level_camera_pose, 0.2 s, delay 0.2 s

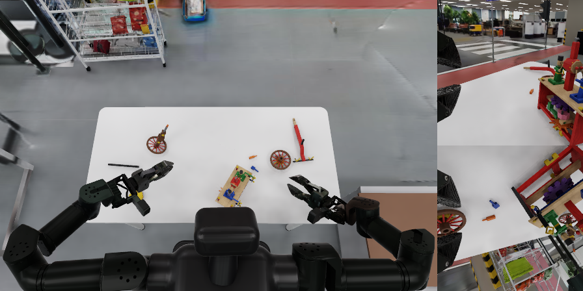R 301 1238 328, -67 41 62, 10 -78 61, 35. L -209 1141 371, 75 36 56, -26 93 -25, 24. Camera 1346, -1 93 37, 100 1 0
R575810332433541562510422561035 L448785343575536556474593475024

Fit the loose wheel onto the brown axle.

R579811339434544560528440575035 L442786343564549559481585451025
